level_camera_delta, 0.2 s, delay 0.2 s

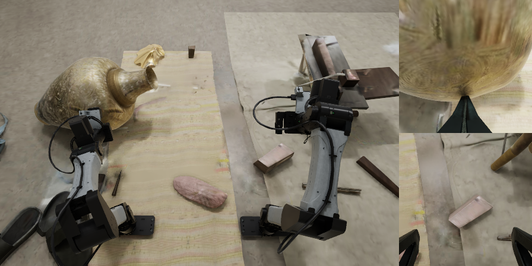R 305 642 408, 1 88 47, 100 0 -3, 98. L -389 779 489, -14 58 80, 98 -1 18, 0. Camera 950, 0 86 51, 100 0 0

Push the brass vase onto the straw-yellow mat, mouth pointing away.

L518493537509482504500
